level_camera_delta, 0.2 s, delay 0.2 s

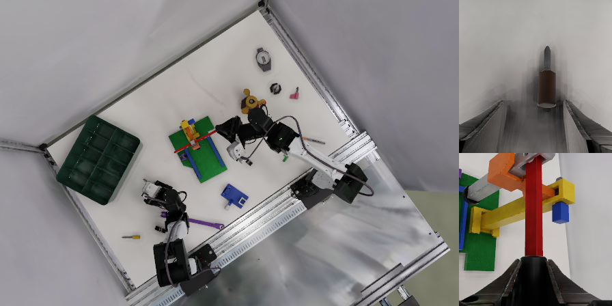R -34 1172 171, -92 36 -12, -35 -69 64, 20. L -320 1406 -40, -77 43 47, 53 2 85, 45. Camera 1425, 0 100 8, 100 0 0

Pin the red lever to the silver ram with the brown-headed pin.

R500500500500500500480 L499496511503502500499
